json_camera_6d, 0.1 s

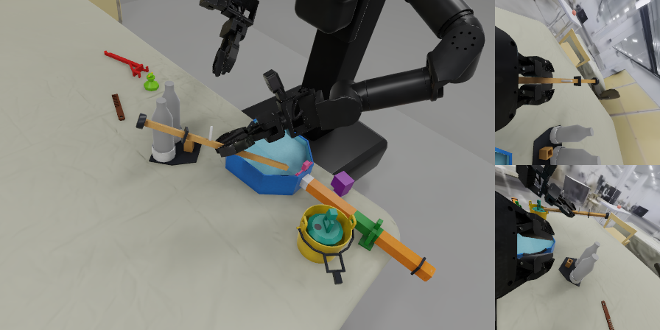R -82 -287 1120, -29 95 -9, -49 -7 87, 34. L -67 -43 906, -91 41 -5, -22 -38 90, 14. Camera 865, 13 -68 -72
{"right": {"position": [-0.082, -0.287, 1.120], "rotation": [-0.824, -0.293, -0.485, -0.489, -0.065, 0.870], "gripper": 0.034}, "left": {"position": [-0.067, -0.043, 0.906], "rotation": [-0.345, -0.829, -0.441, -0.225, -0.383, 0.896], "gripper": 0.014}}

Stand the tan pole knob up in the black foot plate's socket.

{"right": {"position": [-0.094, -0.287, 1.091], "rotation": [-0.858, -0.273, -0.435, -0.452, -0.002, 0.892], "gripper": 0.034}, "left": {"position": [-0.070, -0.074, 0.933], "rotation": [-0.292, -0.880, -0.375, -0.233, -0.315, 0.920], "gripper": 0.000}}
